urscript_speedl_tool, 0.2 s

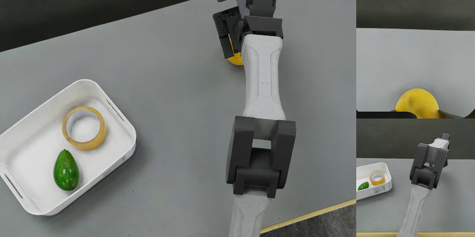R 150 978 524, -11 83 54, 95 -8 31, 64. Camera 1040, 0 94 33, 100 0 0

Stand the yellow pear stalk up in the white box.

speedl(in_tool([0.121, -0.055, -0.194, 0.10, 0.06, -0.17]), a=5)
rq_move(65)
